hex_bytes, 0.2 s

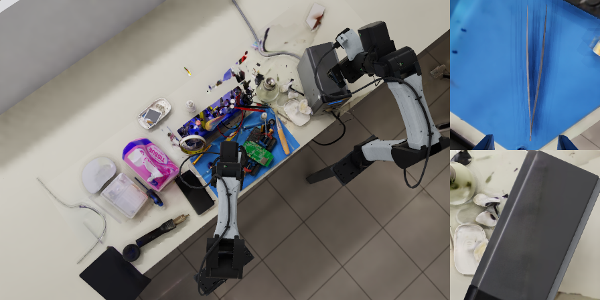R 348 1076 440, -28 90 34, 78 1 63, 98. L 6 1304 112, -1 100 -2, 99 1 -16, 34. Camera 1373, 0 99 17, 100 0 0

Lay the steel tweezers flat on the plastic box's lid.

8008008008008008000008087FD803800800800AA3
